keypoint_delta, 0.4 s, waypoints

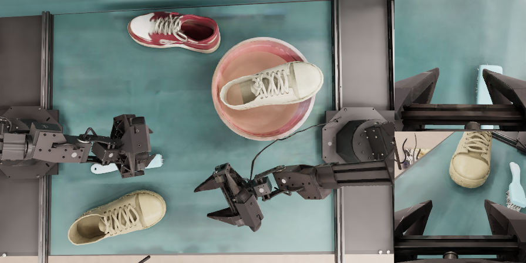R 23 755 -157, -87 35 -35, -43 -20 88, 70. L -120 782 -7, 58 81 4, 17 -7 -98, 56. Camera 854, 0 100 3, 100 0 0

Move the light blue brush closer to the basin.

R500500500 L492488446474518508481508500
